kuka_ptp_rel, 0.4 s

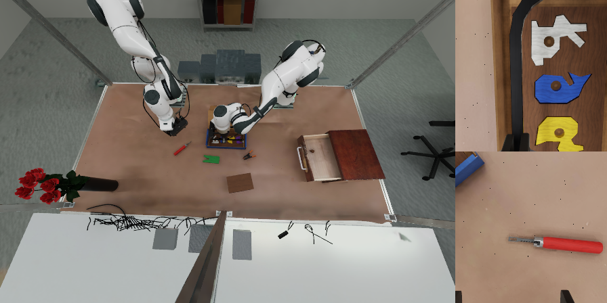R joints 4 -6 21 -137 3 131 -26, 434 -320 222, 0 0 -100, 76 -65 0, 81. L joints -22 42 -35 -88 29 120 27, 453 -6 136, 0 1 -100, -100 3 0, 9. Camera 854 35 1063, -31 -2 -95, -2 100 -1

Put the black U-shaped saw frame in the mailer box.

R: GRIP(80.2)
L: PTP_REL {A1 -1.15, A2 4.32, A3 1.00, A4 1.51, A5 2.43, A6 2.37, A7 -1.19}
L: GRIP(0.4)
